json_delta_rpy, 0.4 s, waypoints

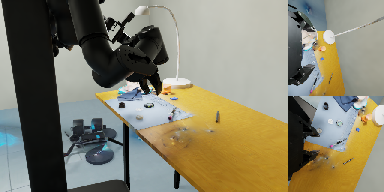R 283 -132 144, 36 5 -93, 47 -87 13, 53. L 356 237 246, 80 -9 -60, -13 -99 -2, 107. Camera -104 -1106 490, 32 89 -33, 94 -34 0

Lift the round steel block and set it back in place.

{"right": {"position": {"x": -44.5, "y": 59.0, "z": -84.2}, "rotation": {"roll": -3.1, "pitch": 20.7, "yaw": 13.2}, "grip": 0.48}}
